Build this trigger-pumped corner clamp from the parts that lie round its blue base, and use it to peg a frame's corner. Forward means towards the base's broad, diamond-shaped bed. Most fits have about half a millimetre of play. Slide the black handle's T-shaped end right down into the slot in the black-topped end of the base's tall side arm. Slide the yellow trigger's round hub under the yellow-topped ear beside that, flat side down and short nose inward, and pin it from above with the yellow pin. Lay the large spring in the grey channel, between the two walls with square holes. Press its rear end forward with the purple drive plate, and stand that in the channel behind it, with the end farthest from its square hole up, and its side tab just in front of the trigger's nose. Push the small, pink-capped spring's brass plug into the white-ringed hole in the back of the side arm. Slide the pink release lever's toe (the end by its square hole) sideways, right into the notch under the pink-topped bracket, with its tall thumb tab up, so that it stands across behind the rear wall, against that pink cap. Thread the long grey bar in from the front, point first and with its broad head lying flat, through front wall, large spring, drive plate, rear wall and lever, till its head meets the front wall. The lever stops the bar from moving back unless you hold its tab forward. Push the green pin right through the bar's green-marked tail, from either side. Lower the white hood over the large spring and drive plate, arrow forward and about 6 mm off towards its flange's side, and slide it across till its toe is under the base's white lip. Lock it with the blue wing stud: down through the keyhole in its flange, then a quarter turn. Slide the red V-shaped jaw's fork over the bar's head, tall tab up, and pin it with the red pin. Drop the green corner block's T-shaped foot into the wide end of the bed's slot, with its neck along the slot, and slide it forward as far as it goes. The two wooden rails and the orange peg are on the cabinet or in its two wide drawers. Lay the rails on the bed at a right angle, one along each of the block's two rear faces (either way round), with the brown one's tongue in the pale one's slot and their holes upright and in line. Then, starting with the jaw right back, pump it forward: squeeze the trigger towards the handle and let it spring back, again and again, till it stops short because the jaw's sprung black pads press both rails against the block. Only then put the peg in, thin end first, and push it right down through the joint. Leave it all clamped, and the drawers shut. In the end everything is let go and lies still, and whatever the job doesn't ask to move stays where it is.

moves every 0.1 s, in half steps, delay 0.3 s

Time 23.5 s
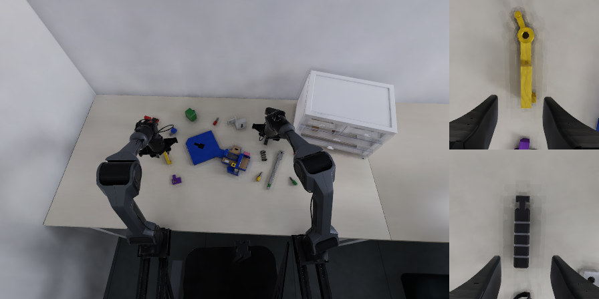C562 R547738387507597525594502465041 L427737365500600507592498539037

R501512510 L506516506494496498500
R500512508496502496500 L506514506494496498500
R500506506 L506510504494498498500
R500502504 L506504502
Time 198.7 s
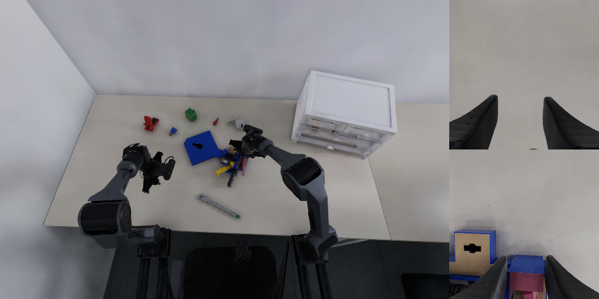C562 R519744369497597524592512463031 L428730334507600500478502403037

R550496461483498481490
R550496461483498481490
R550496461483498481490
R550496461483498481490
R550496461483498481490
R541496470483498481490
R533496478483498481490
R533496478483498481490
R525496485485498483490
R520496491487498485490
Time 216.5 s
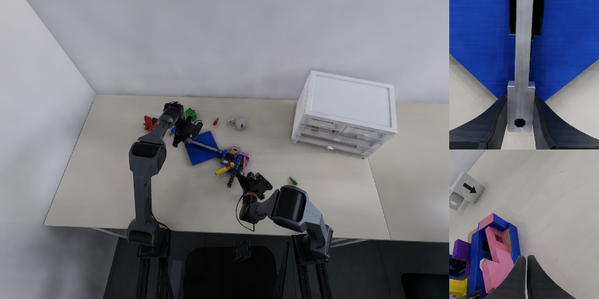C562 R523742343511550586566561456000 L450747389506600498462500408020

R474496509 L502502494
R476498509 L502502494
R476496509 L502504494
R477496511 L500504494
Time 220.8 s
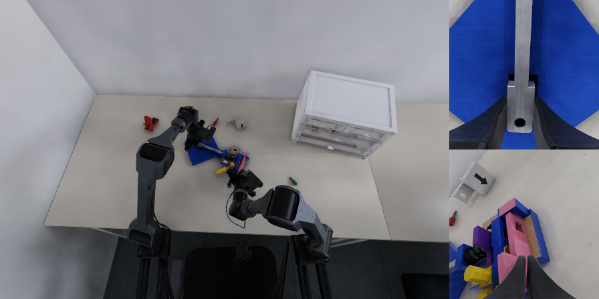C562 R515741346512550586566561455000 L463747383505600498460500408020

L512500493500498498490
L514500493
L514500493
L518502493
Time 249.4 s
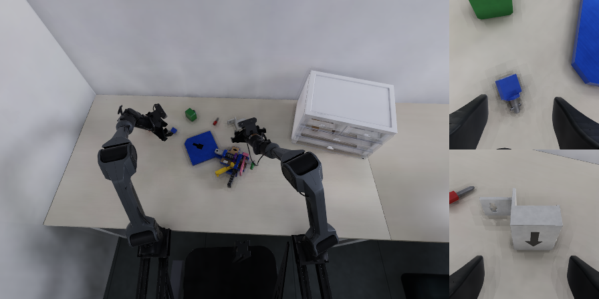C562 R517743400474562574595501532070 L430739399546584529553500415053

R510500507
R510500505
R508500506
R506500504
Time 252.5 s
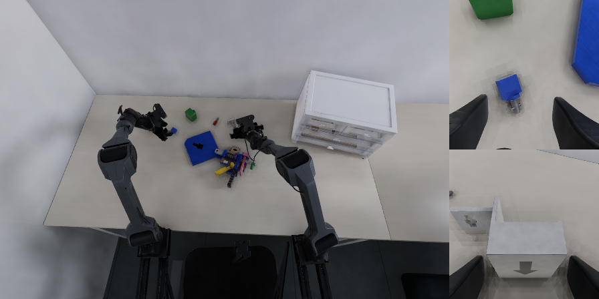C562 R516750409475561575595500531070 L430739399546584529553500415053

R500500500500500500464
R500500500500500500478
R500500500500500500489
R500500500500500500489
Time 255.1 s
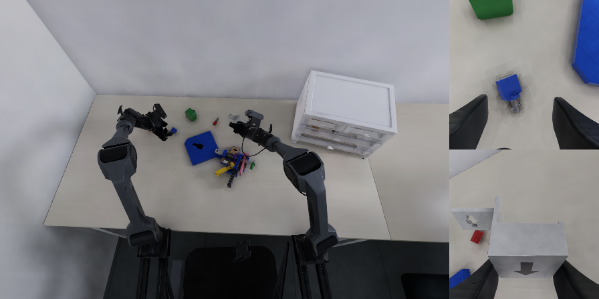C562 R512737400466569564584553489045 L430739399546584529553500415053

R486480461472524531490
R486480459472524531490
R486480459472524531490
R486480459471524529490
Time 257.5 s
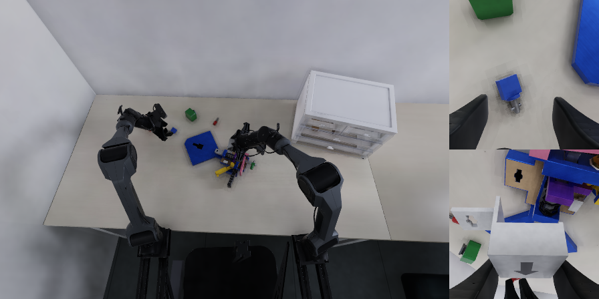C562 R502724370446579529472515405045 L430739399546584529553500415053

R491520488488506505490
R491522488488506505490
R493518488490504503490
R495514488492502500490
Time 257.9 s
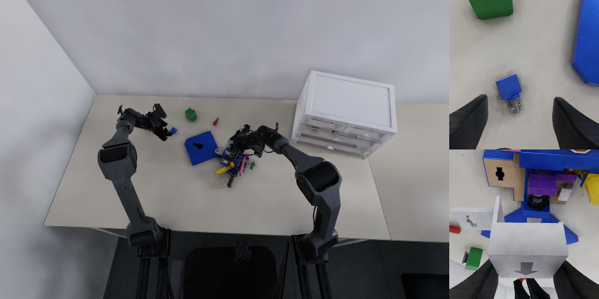C562 R500725369444579526464505407045 L430739399546584529553500415053

R497512488494500500490
R497510488
R497510488
R497510488
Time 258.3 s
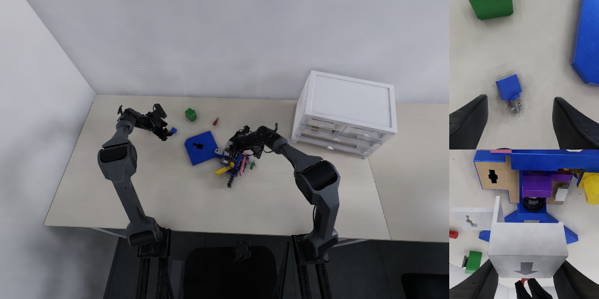C562 R499726369444579525461501408045 L430739399546584529553500415053

R497508490
R498506492
R500504496
hold
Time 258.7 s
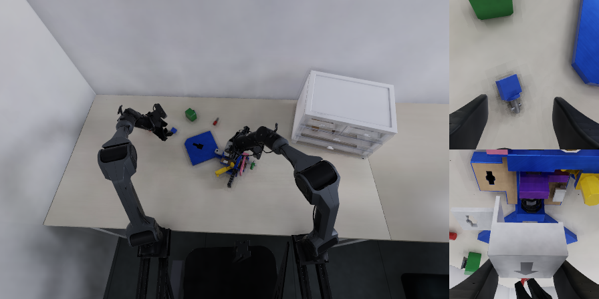C562 R499727368443579524461500408045 L430739399546584529553500415053

hold
hold
hold
R500506500
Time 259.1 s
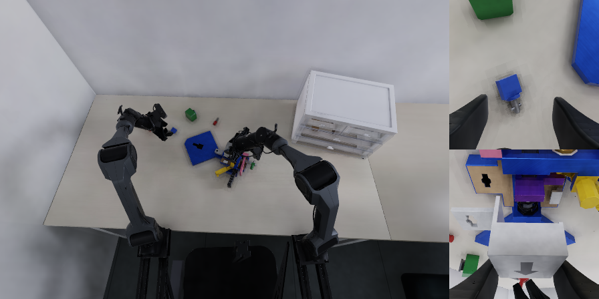C562 R499727367444579523461500408045 L430739399546584529553500415053

R498512500
R500514500
R500514500
R498514502
R498512504
R500514506
R500514506
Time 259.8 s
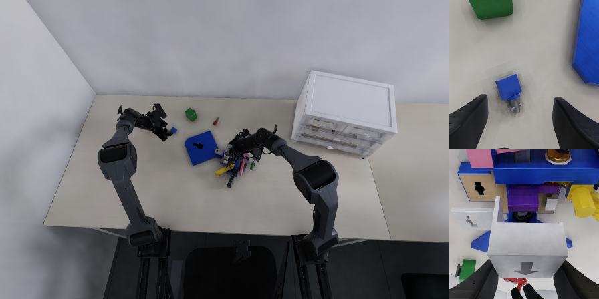C562 R499729366443579522461498408045 L430739399546584529553500415053

R500512506
R500514508
R502516508
R500500500500500500490
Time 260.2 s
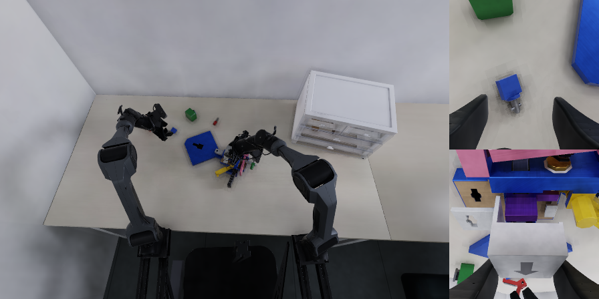C562 R499732366443579521462497408045 L430739399546584529553500415053

hold
hold
hold
R500498504504500498490
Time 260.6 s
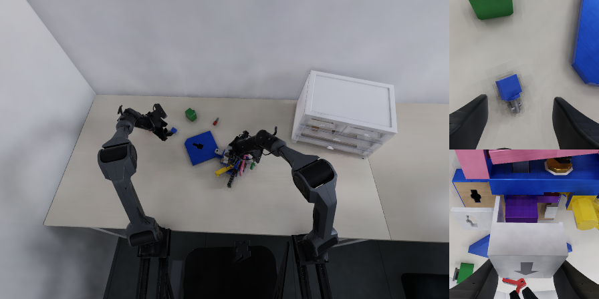C562 R499732366442579521462497408045 L430739399546584529553500415053

R500494506506500496490
R501500510506500496490
R501504514
R503500516
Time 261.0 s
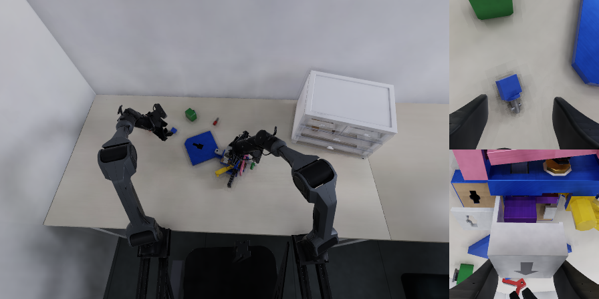C562 R499733366443579521462497408045 L430739399546584529553500415053

R501502516
R501504516
R503504516506502502490
R503506516506502502490
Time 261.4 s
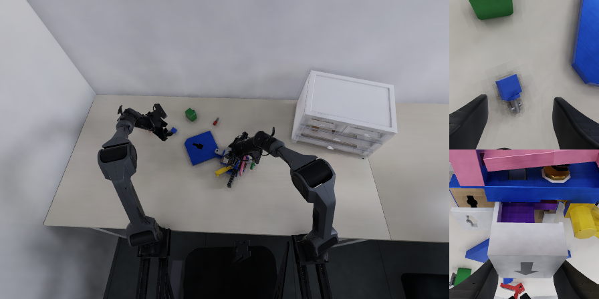C562 R499734365444580521463498407045 L430739399546584529553500415053

R505508516506502502490
R500500500500500500490
hold
hold
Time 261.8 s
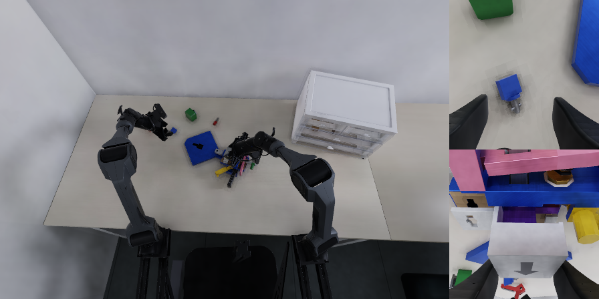C562 R499735366444580521463498407045 L430739399546584529553500415053

hold
R502496504504502500490
R502492506508502502490
R505496512506502502490
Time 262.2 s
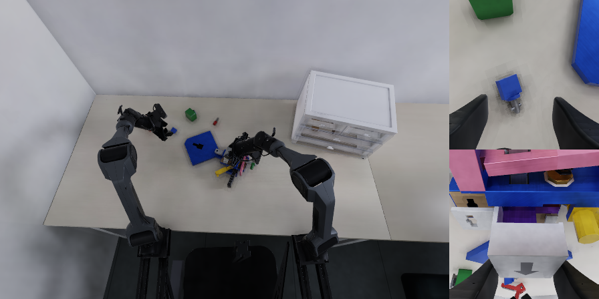C562 R499735366443580521462497407045 L430739399546584529553500415053

R507498516
R505498516
R505504516
R505508518
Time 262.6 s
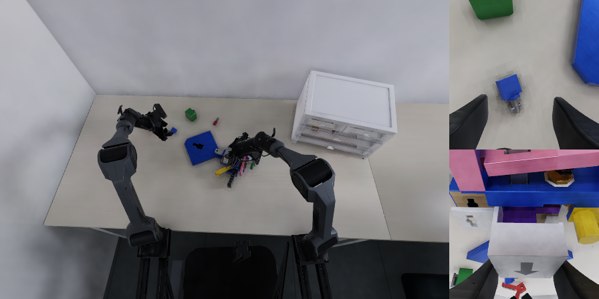C562 R499735366444580522462498408045 L430739399546584529553500415053

R505510518
R500500500500500500490
hold
hold
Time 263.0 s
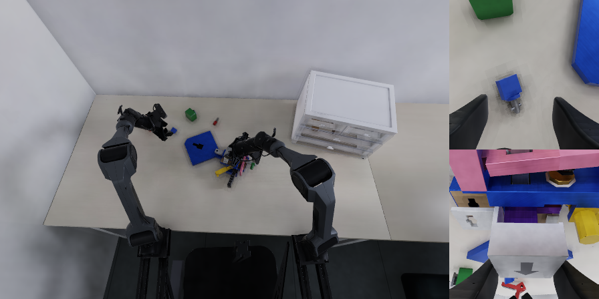C562 R499735366443579522462498407045 L430739399546584529553500415053

R500496502
R500496502
R502498508
R503502512504500502490
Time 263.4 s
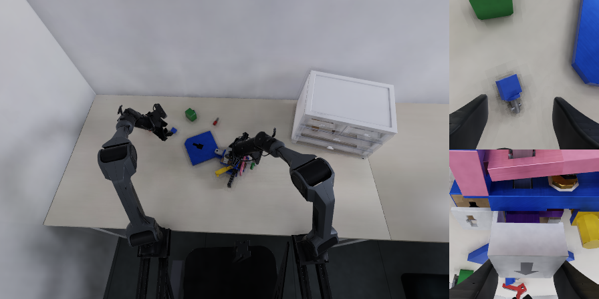C562 R499736366443580522462498408045 L430739399546584529553500415053

R501506516
R501506514506500500490
R501506512
R501506512
R501506510
R502504508
R508504504
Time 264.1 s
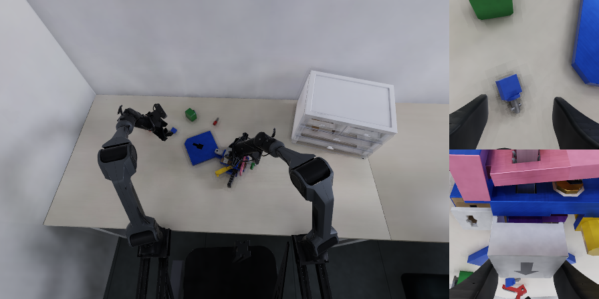C562 R499737367443579522462499407045 L430739399546584529553500415053

R514506501
R510508499
R506508500
R502508496
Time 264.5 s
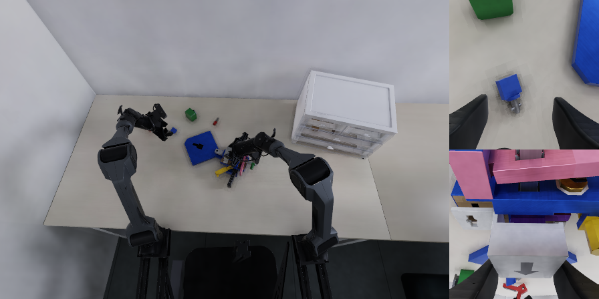C562 R499737367443579523462499407045 L430739399546584529553500415053

R500508492
R499508486
R499508482
R497508482
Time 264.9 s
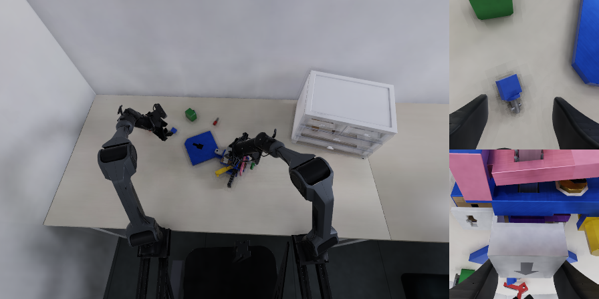C562 R499737367442579523462499408045 L430739399546584529553500415053

R497508484
R499508486
R499508488
R499508488
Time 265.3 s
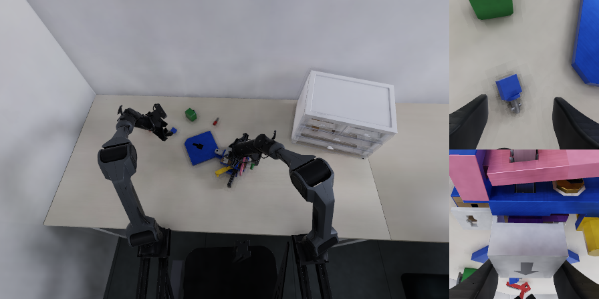C562 R499737367443578526460501408045 L430739399546584529553500415053

R499508490
R501508490
R502508492
R500508492
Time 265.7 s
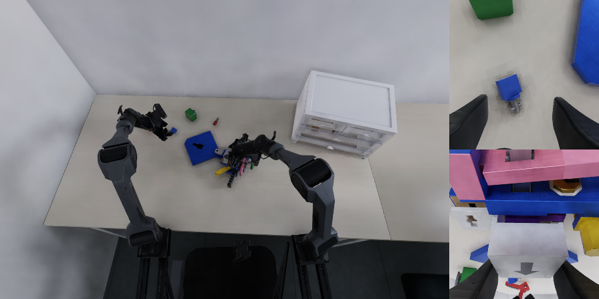C562 R498737366443578526460501408045 L430739399546584529553500415053

R500506492
R500506494
R500506494
R500506494
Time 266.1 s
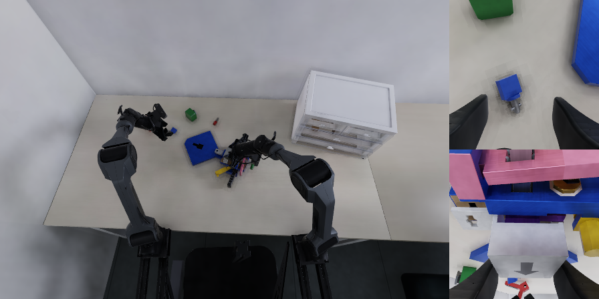C562 R498737366443578526460502408045 L430739399546584529553500415053

R500506494
R500504494
R502500498496498500490
R502496502494498500490
R502494502494498500490
R504494508494498500490
R505492514
R503492514
R501492514
R501492514
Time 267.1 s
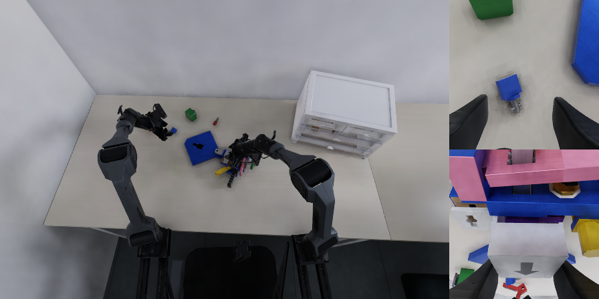C562 R499737366444579524462501407045 L430739399546584529553500415053

R503492514
R503492514
R501492512
R501492512
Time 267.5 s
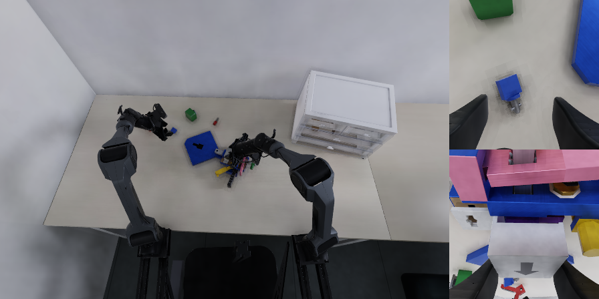C562 R499737366444579522463500407045 L430739399546584529553500415053

R501492512
R501494510
R501494510
R500494508
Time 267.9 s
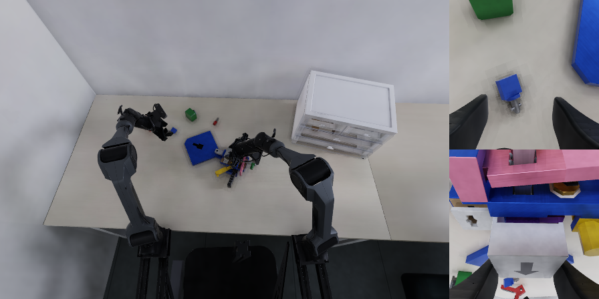C562 R499737366443580521463498407045 L430739399546584529553500415053

R500494508
R502494508
R502494508
R500496508
R500496506
R500496504
R500496502
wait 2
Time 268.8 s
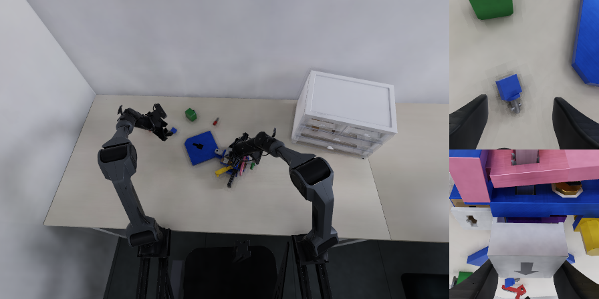C562 R499737366443580521463498407045 L430739399546584529553500415053

hold
R500498506502502500490
R501498514504502502490
R501498516506504502490
R501504510
R498510504
R500510502
R504510502
R510510499
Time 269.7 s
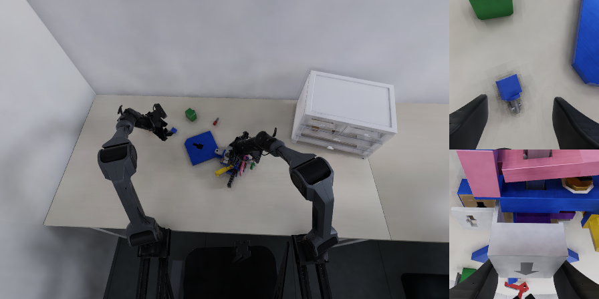C562 R499737368443579523462499407045 L430739399546584529553500415053

R514510497
R510512495
R504510496
R498506494
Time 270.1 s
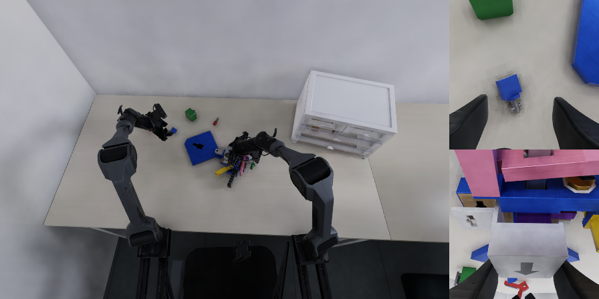C562 R499737368442578523462500407045 L430739399546584529553500415053

R495506488
R495506484
R493504480
R491500476
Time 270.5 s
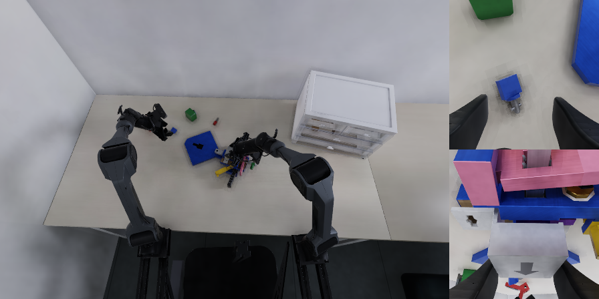C562 R499738368442578524461500408046 L430739399546584529553500415053

R493500478
R495500480
R495500484
R495500484
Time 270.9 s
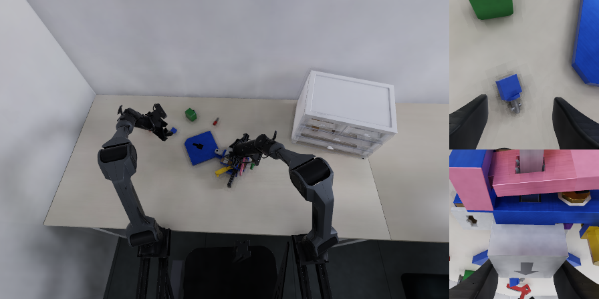C562 R499739367444578526460502408046 L430739399546584529553500415053

R495500484
R495500484
R495500484
R495500486
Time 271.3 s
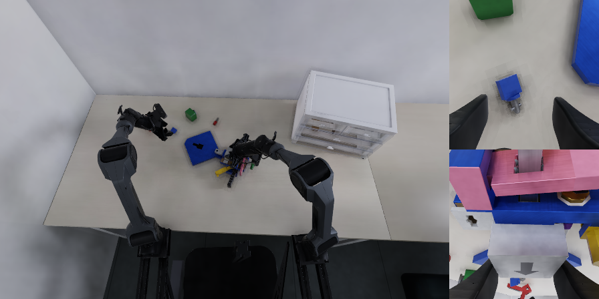C562 R499739367444578527460502409046 L430739399546584529553500415053

R497500486496496500490
R497500488494496500490
R495500488494496502490
R498498494494496502490
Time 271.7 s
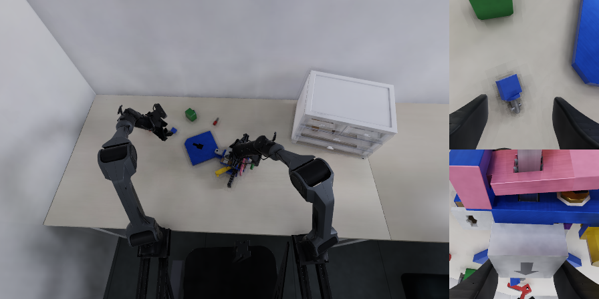C562 R499738367444578528460504409046 L430739399546584529553500415053

R500496498492496502490
R502494502492496502490
R502492504490496503490
R502492504492496502490
R504492502494498502490
R506492500
R506496500
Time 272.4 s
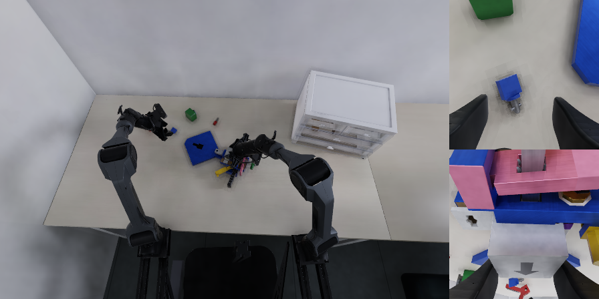C562 R499738367444579525461502408046 L430739399546584529553500415053

R502502502
R496504500
R494504498
R494504494
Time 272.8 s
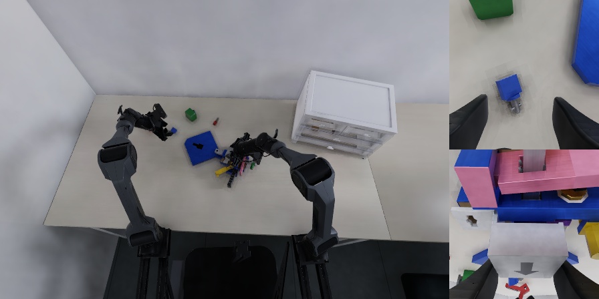C562 R500737367443579523461499408046 L430739399546584529553500415053

R492504490
R489504485
R487506481
R487506479
R485506479
R485506479496496502490
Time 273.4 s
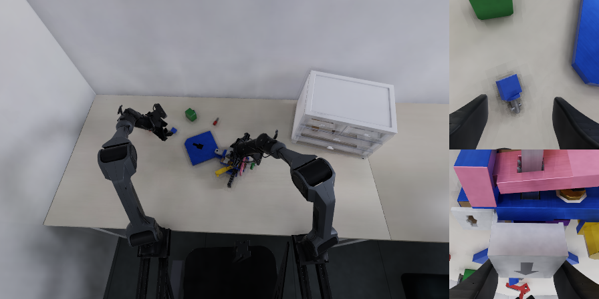C562 R500737367444579525461501408046 L430739399546584529553500415053

R485506479494496502490
R485506479494496502490
R485506479494496502490
R485506479494494500490
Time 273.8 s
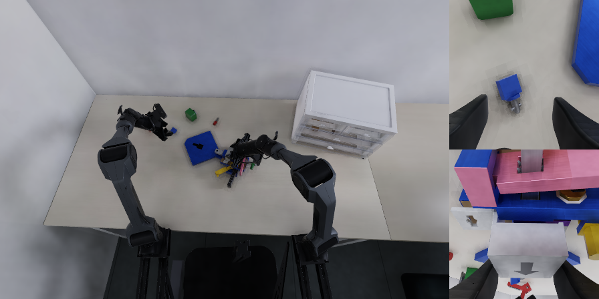C562 R500737367444578527460503408046 L430739399546584529553500415053

R485506481494494500490
R485506481492496502490
R489504487492496502490
R494504494492496502490
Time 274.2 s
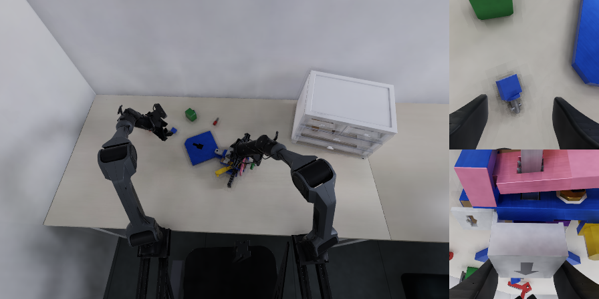C562 R501737367444578527460503408046 L430739399546584529553500415053

R496502498492496502490
R498502502494498502490
R498502506
R499504510
R501504514
R497504514
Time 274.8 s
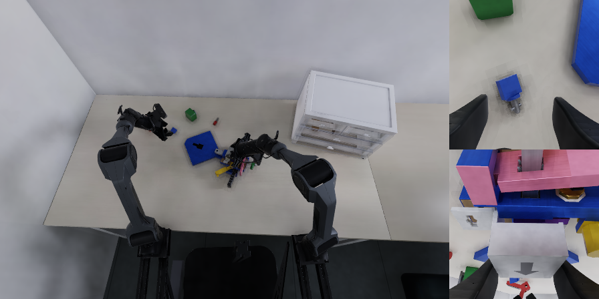C562 R501737367443578526461502408046 L430739399546584529553500415053

R493506514
R495506514
R497506512
R499506512
